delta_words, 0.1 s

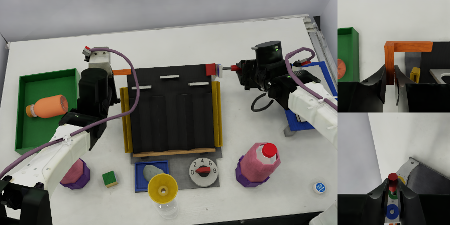R 200 732 495, 0 71 70, 4 70 -71, 16. L -191 741 446, -6 48 88, 100 1 6, 14. Camera 888, -2 90 44, 100 2 0

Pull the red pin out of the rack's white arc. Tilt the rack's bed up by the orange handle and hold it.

R down 2 near 1 tipaway 0 close 16 L close 14
